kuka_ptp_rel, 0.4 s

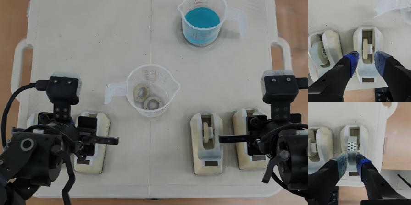R joints 13 37 -33 96 37 -28 -61, 301 -175 113, 42 0 -91, 4 -100 2, 11. L joints -21 -36 47 91 -46 32 52, 306 138 98, 42 -5 -90, -10 -99 1, 22. Camera 157 -10 733, 29 3 -96, 0 -100 -3

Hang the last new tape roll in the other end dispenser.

R: PTP_REL {A1 -0.38, A2 -0.90, A3 0.02, A4 -1.81, A5 -0.30, A6 0.88, A7 0.78}
R: GRIP(0.0)
L: PTP_REL {A1 -0.11, A2 0.40, A3 0.20, A4 -0.03, A5 0.50, A6 0.60, A7 0.18}
L: GRIP(21.6)
